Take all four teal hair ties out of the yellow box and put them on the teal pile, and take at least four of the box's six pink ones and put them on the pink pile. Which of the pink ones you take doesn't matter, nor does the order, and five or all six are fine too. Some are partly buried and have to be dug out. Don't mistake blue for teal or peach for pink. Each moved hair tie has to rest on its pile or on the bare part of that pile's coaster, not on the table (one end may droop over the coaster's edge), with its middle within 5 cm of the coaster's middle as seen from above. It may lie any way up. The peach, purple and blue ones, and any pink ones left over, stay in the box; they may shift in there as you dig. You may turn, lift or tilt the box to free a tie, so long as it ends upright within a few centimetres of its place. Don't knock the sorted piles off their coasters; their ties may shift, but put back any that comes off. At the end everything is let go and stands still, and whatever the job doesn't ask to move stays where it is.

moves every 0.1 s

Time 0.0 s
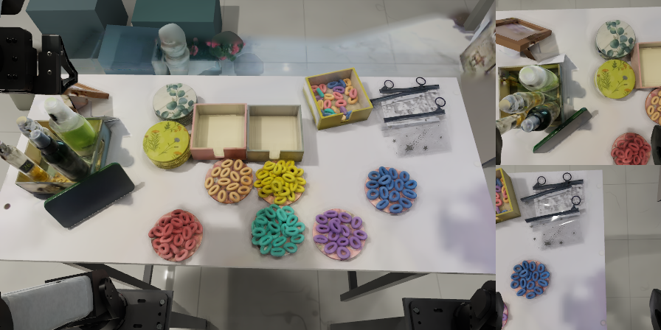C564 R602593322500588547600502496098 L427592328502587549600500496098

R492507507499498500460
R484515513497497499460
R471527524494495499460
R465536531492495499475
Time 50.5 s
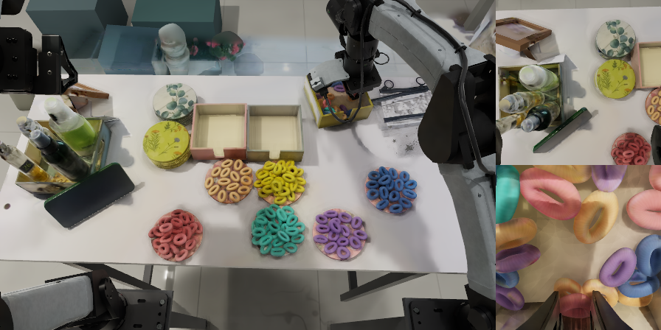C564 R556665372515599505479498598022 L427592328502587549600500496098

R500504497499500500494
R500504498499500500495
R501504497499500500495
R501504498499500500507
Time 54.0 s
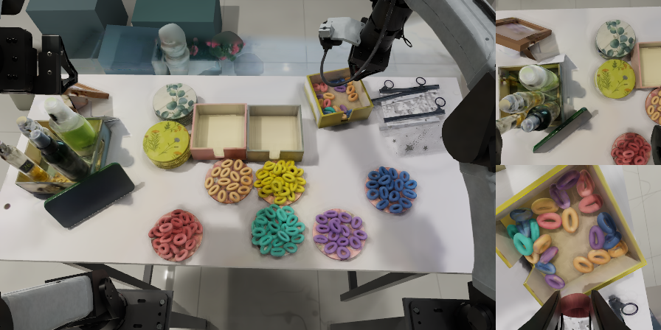C564 R552645370490599506531497595020 L427592328502587549600500496098

R501503500
R501503500
R501503500
R501503499
R500503499
R500503499
hold
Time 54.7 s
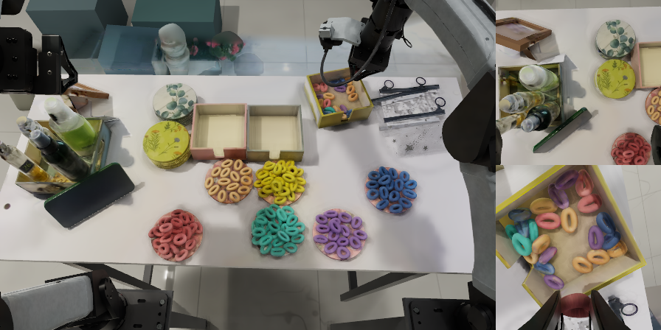C564 R552646370490599506531497595020 L427592328502587549600500496098

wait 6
R491502492499502500500
R481502484499503500500
R465500471499506501500
R450492462501508503500
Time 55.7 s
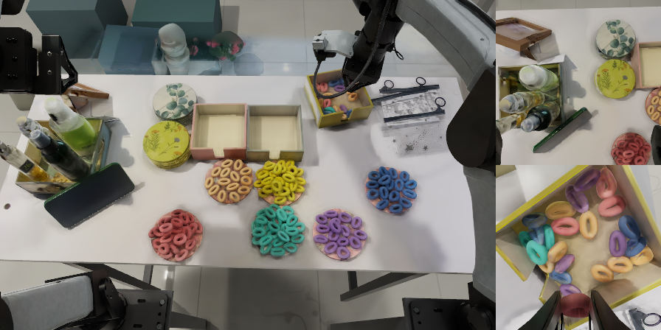C564 R550650366491600503534500594020 L427592328502587549600500496098

R441488456501510503500
R441490454500512504500
R443494455499514504500
R445497455498515504500
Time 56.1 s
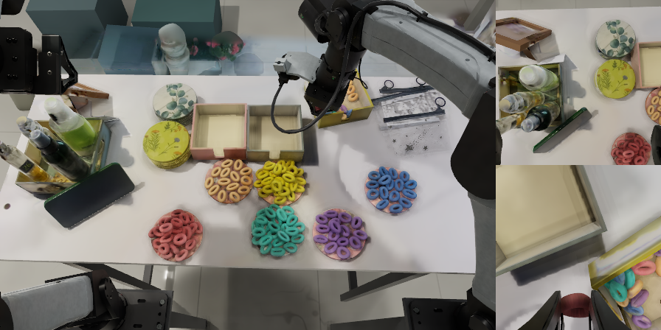C564 R529649349489599504540501592020 L427592328502587549600500496098

R444497455498515504500
R444496454499515504500
R444495454499515504500
R444495455499516504500
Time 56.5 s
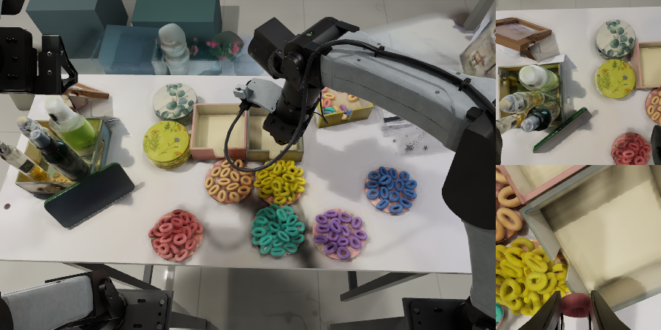C564 R513650336487599504548503588020 L427592328502587549600500496098

R445495456499516504500
R446496456499516504500
R445497457499516504500
R443498458499516504500
